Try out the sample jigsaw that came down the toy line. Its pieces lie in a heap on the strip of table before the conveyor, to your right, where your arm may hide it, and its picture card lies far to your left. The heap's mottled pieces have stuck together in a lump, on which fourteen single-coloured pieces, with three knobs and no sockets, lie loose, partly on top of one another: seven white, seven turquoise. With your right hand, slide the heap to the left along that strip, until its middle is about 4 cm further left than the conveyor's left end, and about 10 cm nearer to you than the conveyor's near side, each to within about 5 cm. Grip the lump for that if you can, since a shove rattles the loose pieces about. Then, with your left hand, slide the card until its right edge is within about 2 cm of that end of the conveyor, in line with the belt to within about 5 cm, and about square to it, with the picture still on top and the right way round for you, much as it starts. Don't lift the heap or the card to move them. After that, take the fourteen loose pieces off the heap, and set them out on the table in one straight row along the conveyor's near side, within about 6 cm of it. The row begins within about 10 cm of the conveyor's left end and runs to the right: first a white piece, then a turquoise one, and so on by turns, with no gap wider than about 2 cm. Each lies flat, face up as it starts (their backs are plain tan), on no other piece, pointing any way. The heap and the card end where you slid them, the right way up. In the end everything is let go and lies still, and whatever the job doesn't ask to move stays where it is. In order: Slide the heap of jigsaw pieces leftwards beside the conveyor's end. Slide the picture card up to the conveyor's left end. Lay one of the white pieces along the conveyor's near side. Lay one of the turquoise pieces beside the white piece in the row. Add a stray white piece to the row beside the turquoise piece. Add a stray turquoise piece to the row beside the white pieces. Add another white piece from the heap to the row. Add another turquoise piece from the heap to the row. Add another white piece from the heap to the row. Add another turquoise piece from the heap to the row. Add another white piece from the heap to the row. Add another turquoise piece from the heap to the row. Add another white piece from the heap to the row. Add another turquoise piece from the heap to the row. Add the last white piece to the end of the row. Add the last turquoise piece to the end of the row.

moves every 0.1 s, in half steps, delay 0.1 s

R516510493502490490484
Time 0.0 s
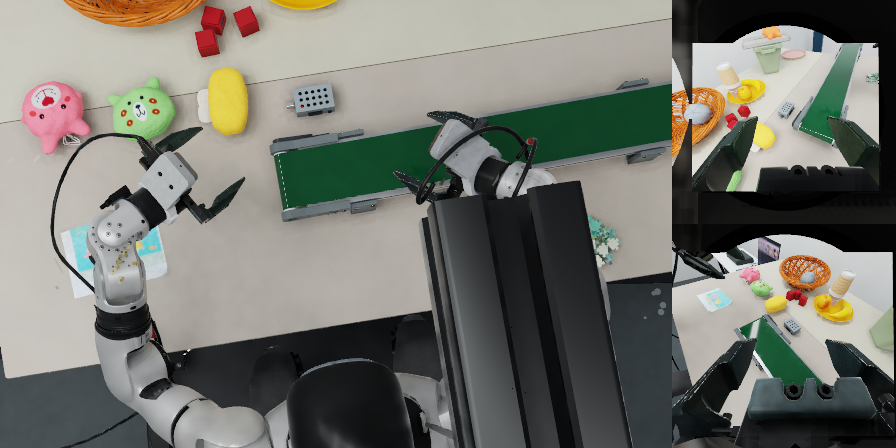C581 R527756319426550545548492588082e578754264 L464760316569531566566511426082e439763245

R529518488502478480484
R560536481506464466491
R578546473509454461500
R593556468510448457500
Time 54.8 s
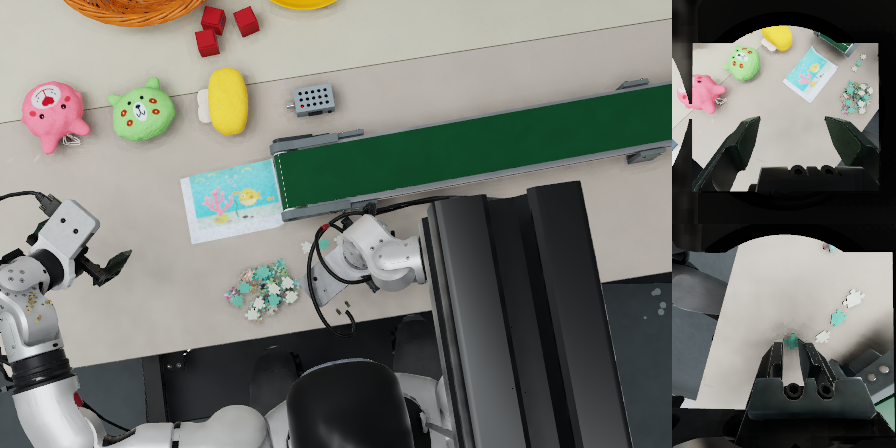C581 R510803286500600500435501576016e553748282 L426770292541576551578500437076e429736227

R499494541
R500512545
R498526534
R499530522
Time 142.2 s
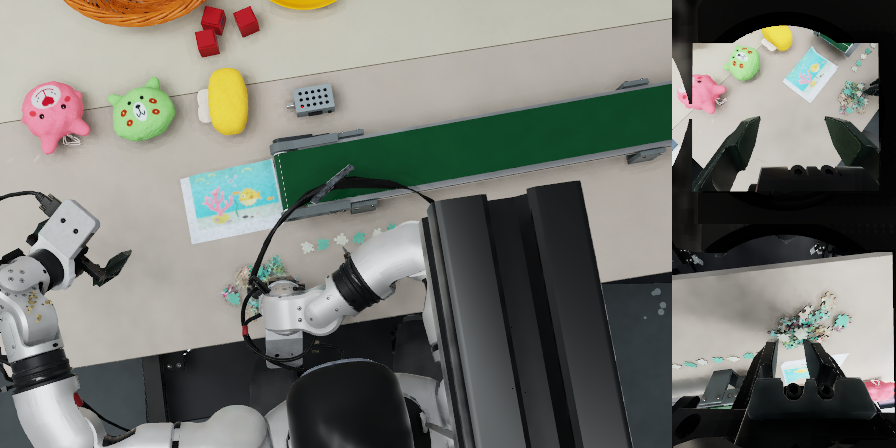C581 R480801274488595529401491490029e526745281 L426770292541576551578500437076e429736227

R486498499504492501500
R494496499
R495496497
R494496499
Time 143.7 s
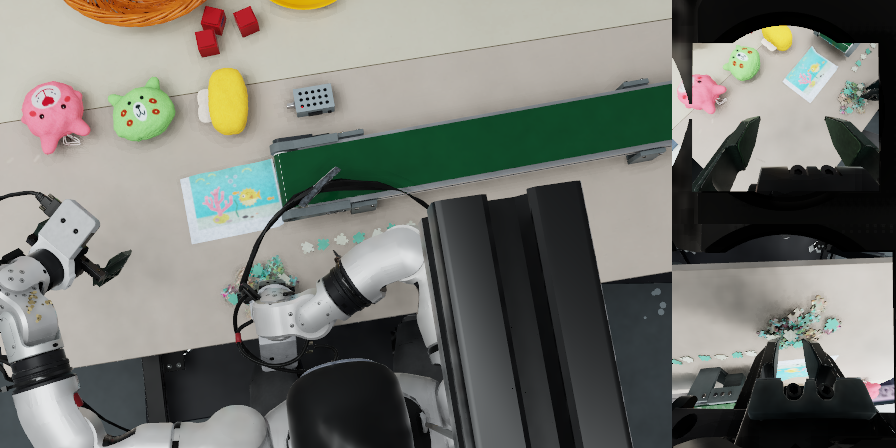C581 R477801274486594531402491484026e523745280 L426770292541576551578500437076e429736227

R501516504
R501516504
R502514502
R502510500
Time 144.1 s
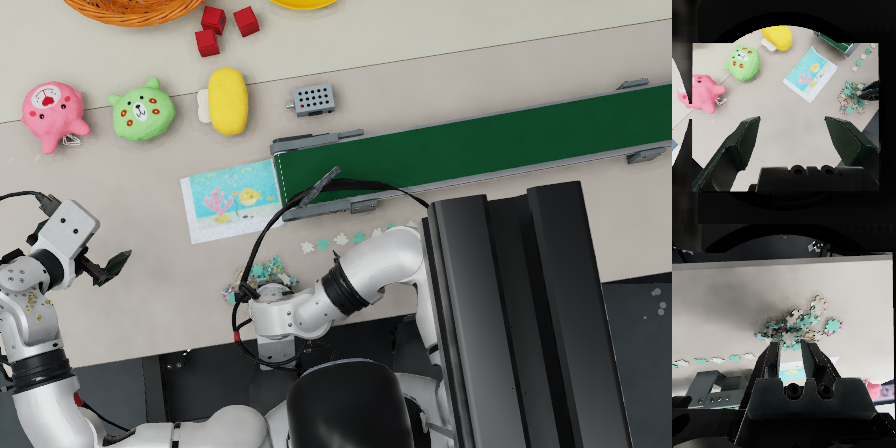C581 R477803274486594532402490485022e523746280 L426770292541576551578500437076e429736227

R504506501
R504506499
R504504499
R504504501
R502504500
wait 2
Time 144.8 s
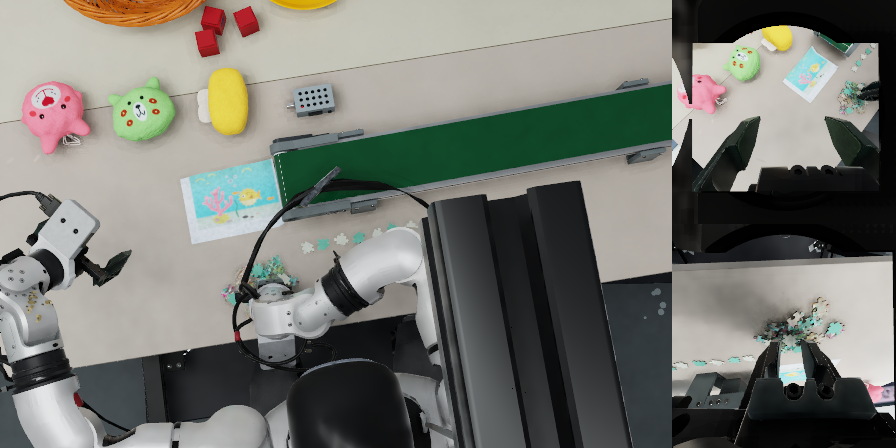C581 R477804274486594531402491485022e523746280 L426770292541576551578500437076e429736227

hold
R500500500500500502495
R500500500500500500495
R502500500500500500494
R502498500500500500494
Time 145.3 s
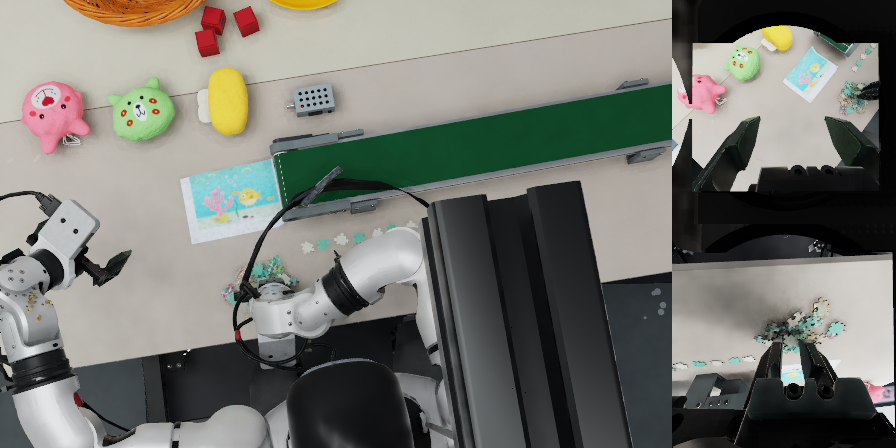C581 R477804275486594531402490485018e523746280 L426770292541576551578500437076e429736227

R502500500500500500494
R502500500500500500495
R500500500500500500507
hold
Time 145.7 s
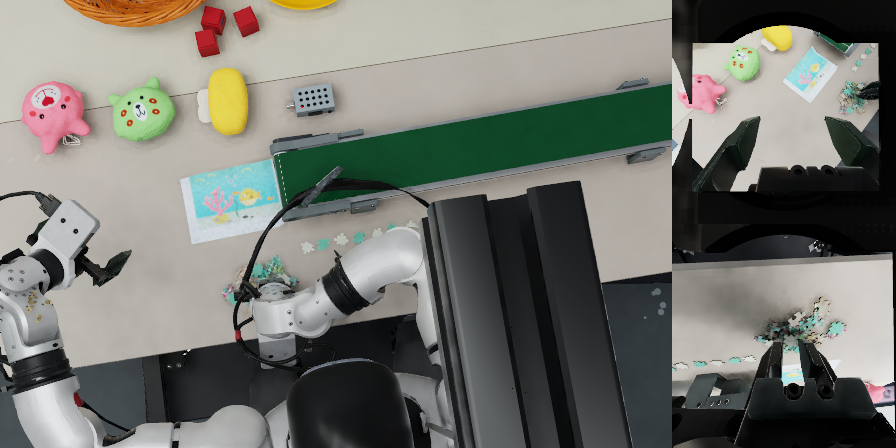C581 R477804275486594531402491485017e523746280 L426770292541576551578500437076e429736227

R500494500
R500488500
R498490500
R498494500
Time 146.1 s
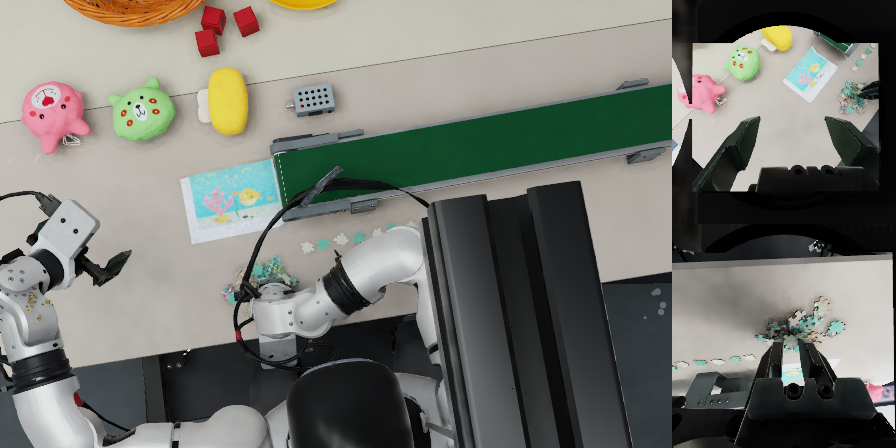C581 R477803275486594532402490485017e523746280 L426770292541576551578500437076e429736227

hold
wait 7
R502488500
R506478501498502500500
R534482512492510498500
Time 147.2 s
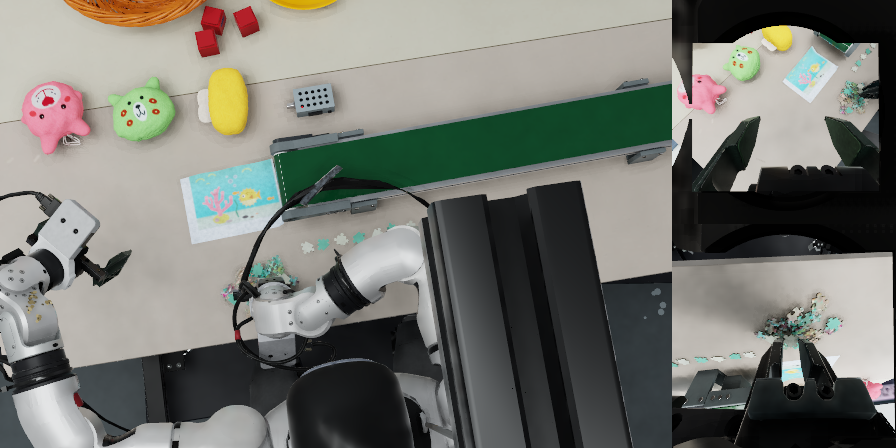C581 R477801275486594532402490485017e525745281 L426770292541576551578500437076e429736227

R561492520488518499500
R596500530484520498500
R616502531484518498500
R626502533482516498500
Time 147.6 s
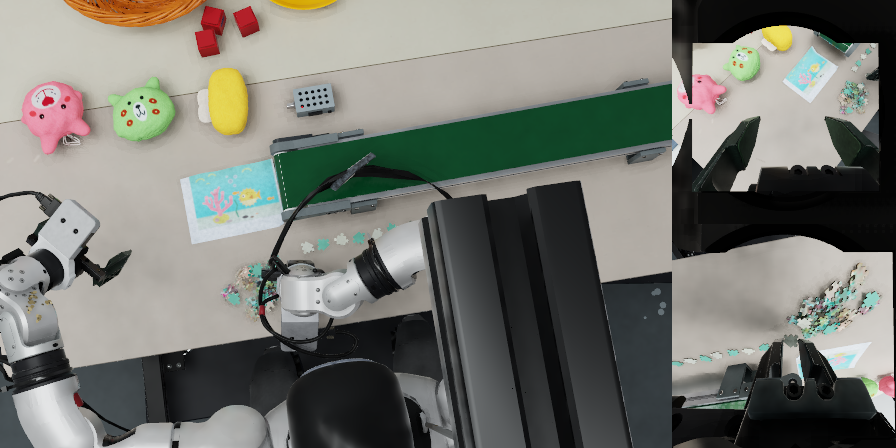C581 R490800282491596528400491499017e537743283 L426770292541576551578500437076e429736227

R623504526482514498500
R623504528482514500500
R623504528482514500500
R624504530480514499500
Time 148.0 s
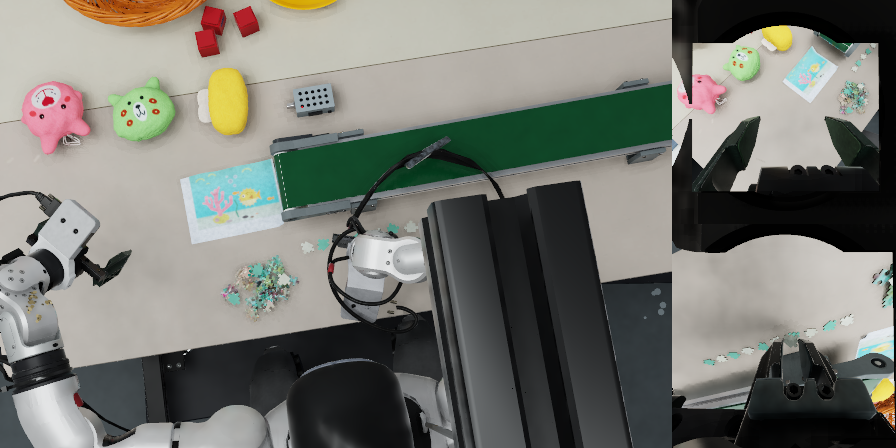C581 R514799290496598521401493514017e560738280 L426770292541576551578500437076e429736227

R625506535480514498500
R629508536480516498500
R631508536480518498500
R618518531480520499500
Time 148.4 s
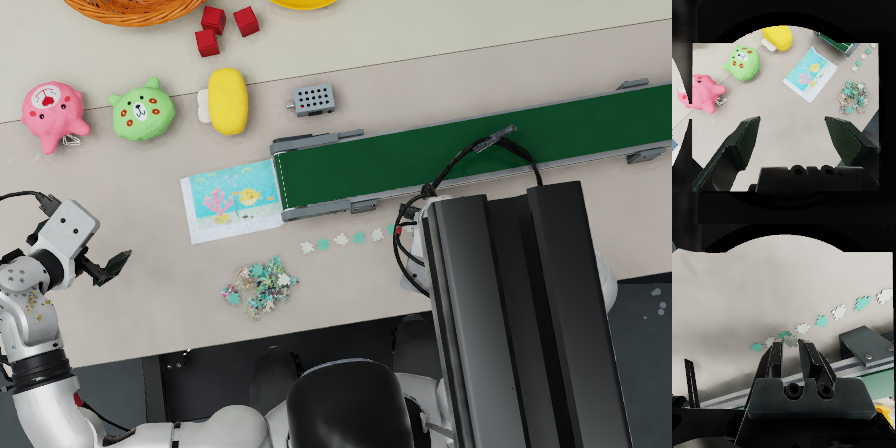C581 R537799298499599512403496525017e572734273 L426770292541576551578500437076e429736227

R604526528480522499500
R574530517484520498500
R549530511486518499500
R528524504492512498500
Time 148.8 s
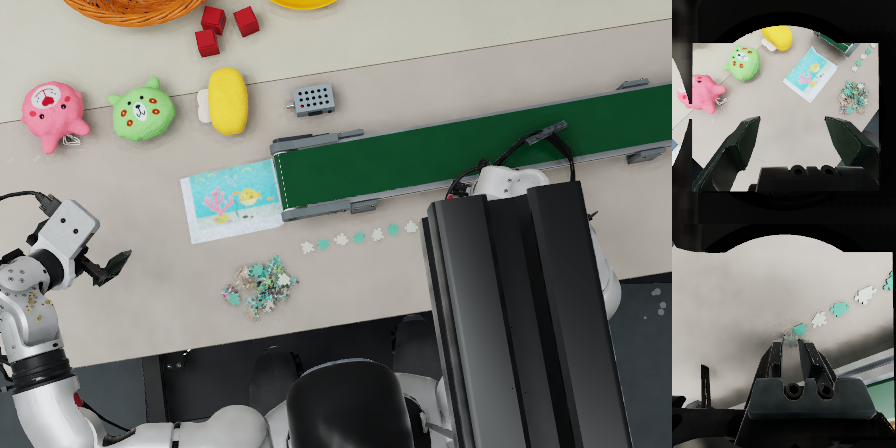C581 R553803303500600502407499536017e573735272 L426770292541576551578500437076e429736227

R518518500496508499500
R511510496
R509508496
R509506498
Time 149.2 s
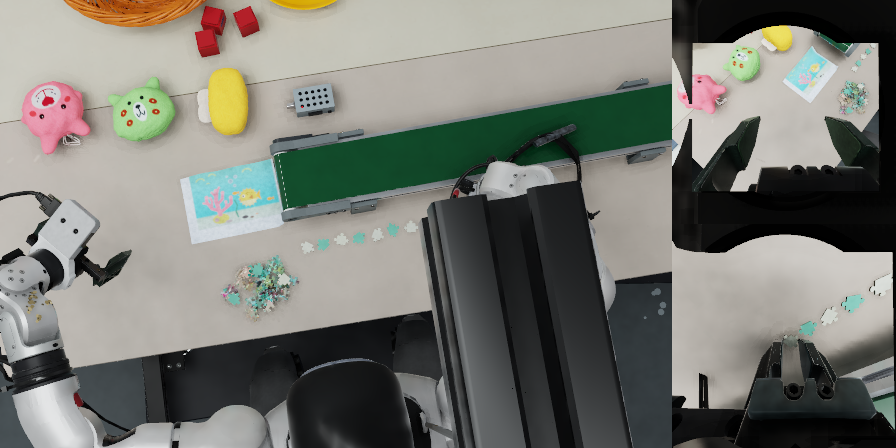C581 R554805304500600501408500539017e572737273 L426770292541576551578500437076e429736227

R509506498
R509506496
R509506496
R507504497498500500514
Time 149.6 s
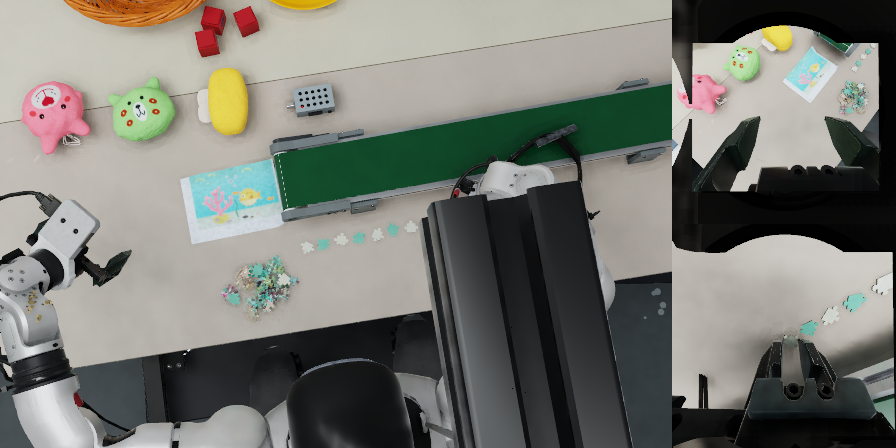C581 R555806304500600500408500540017e572737273 L426770292541576551578500437076e429736227

R506502499498500500512
R502502498498500500506
hold
hold
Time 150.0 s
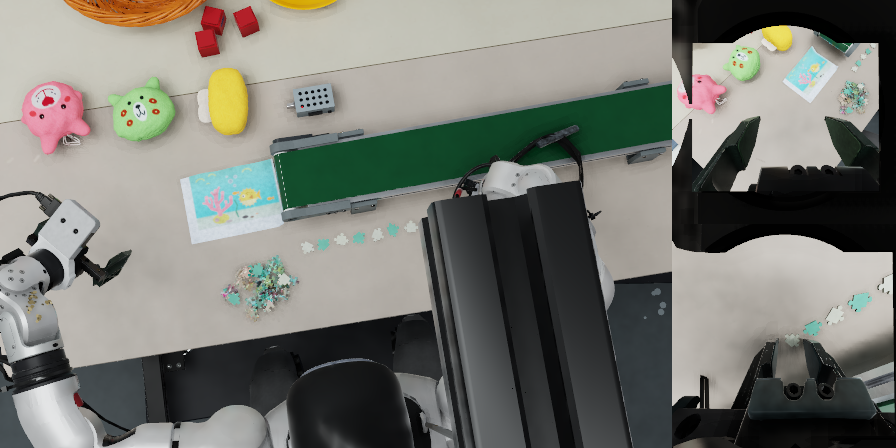C581 R555806304500600500408501540029e572737273 L426770292541576551578500437076e429736227

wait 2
R496488499
R495478497
R464466488502504502500
R435462479503508503500
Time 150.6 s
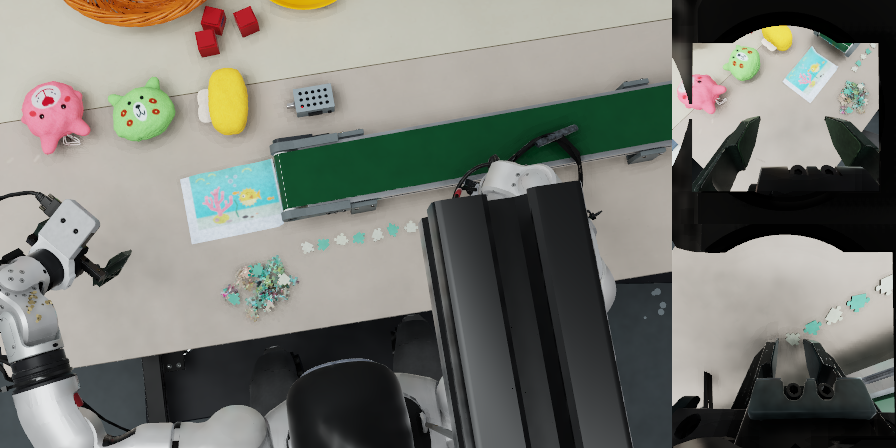C581 R555804303501600499408502540029e572736273 L426770292541576551578500437076e429736227

R395474464503510505500
R373486455503510505500
R362494450503510503500
R362494450503512503500
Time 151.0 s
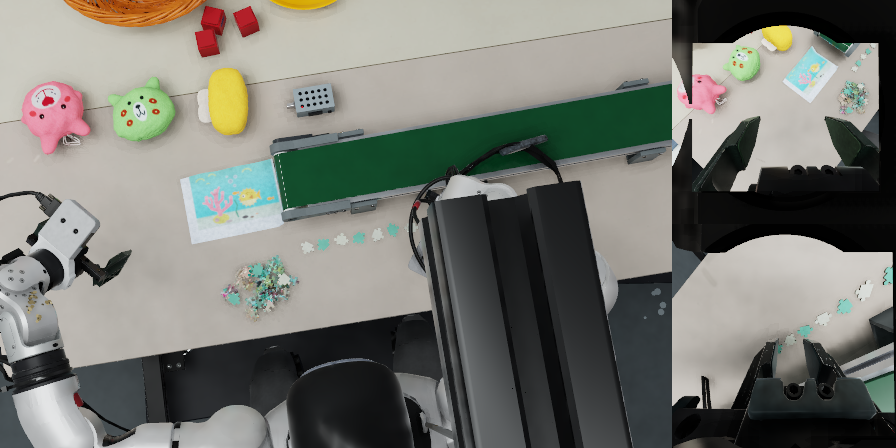C581 R538801297500600501410500544029e571734274 L426770292541576551578500437076e429736227

R366494451503514503500
R369494452503514503500
R371494454504514501500e397536538
R372492457506516501500e383538527
